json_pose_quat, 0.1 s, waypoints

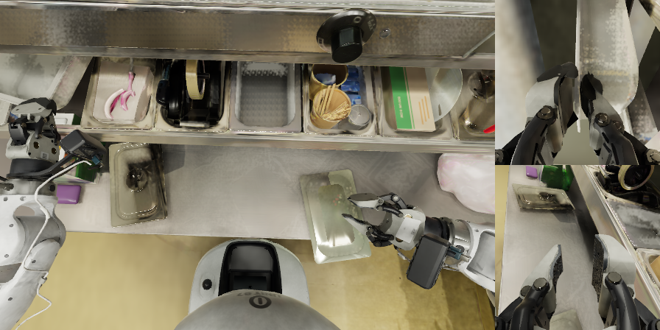R 282 -162 310, 30 95 -10, 88 -24 40, 28. L 457 421 344, 100 7 5, 5 -2 -100, 3. Camera 239 24 762, 26 1 -97, 3 -100 0
{"right": {"position": [0.282, -0.162, 0.310], "rotation": [0.276, -0.493, -0.552, -0.613], "gripper": 0.028}, "left": {"position": [0.457, 0.421, 0.344], "rotation": [0.524, -0.510, 0.466, -0.498], "gripper": 0.003}}

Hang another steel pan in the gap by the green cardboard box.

{"right": {"position": [0.283, -0.163, 0.310], "rotation": [0.276, -0.494, -0.549, -0.615], "gripper": 0.027}, "left": {"position": [0.467, 0.428, 0.343], "rotation": [0.553, -0.532, 0.440, -0.465], "gripper": 0.000}}
